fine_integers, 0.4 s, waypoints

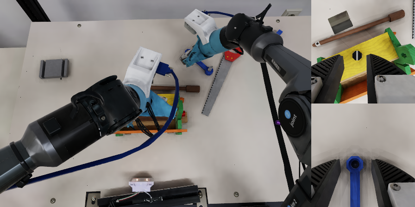R 494 -159 16, 36 32 -88, 66 -75 0, 47. L 299 -16 126, 41 -16 -90, -39 -92 -1, 33. Camera 105 -31 619, 34 -1 -94, -3 -100 0
49380,-15881,1622,-27028,-10117,-6954,4674,29908,-1554,12648,29273,-5965,6775,3305

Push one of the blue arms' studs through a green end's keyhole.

49844,-15394,1230,-26946,-9940,-7078,4598,29916,-1550,12667,29278,-5951,6775,3308
